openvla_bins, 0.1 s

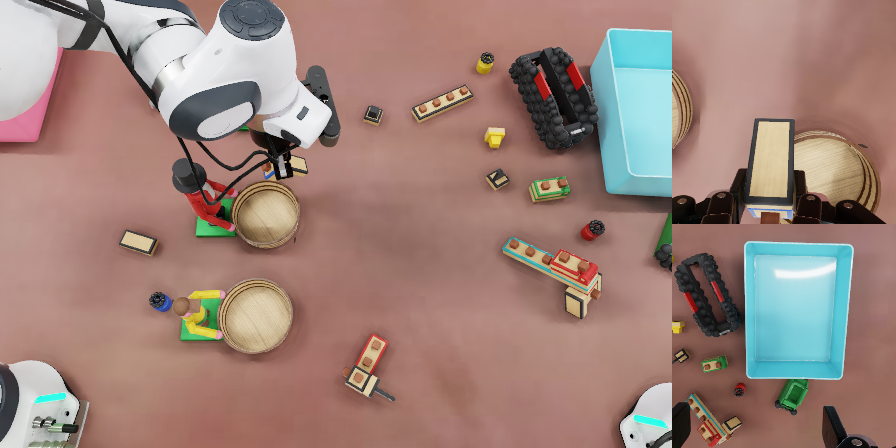R 573 -350 569, 4 44 90, 100 4 -6, 88. L -97 -105 878, -1 34 94, 23 91 -33, 32. Camera 896, -2 -36 -93

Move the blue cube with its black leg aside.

128 128 128 128 128 128 255 139 132 126 128 126 123 1
